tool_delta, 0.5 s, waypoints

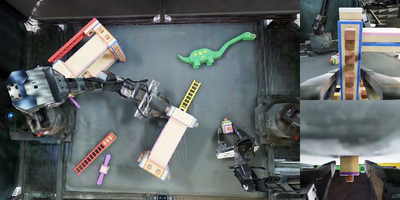R 267 843 -32, -17 50 85, -98 -1 -19, 53. L 29 750 36, 88 3 -47, -47 -1 -88, 31. Camera 862, -6 99 10, 100 6 0

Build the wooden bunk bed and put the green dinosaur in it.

R501499501500500500447 L497501500500498500469
